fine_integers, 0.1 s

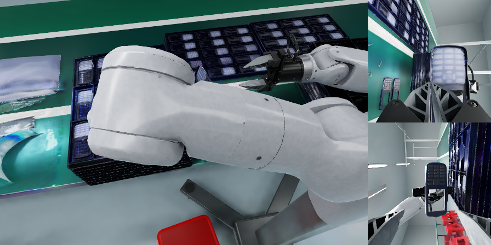R 321 194 274, -2 100 0, -1 0 -100, 65. L 318 326 241, 44 -86 -26, 2 -28 96, 1. Camera -125 440 762, 55 -9 -83, -17 -99 -1
32079,19408,27434,-15717,-83,177,6485,31784,32553,24142,18215,3422,4093,118

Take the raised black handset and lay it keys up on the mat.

32092,19408,27418,-15711,-85,185,6626,32380,29708,24489,16514,3899,4177,0
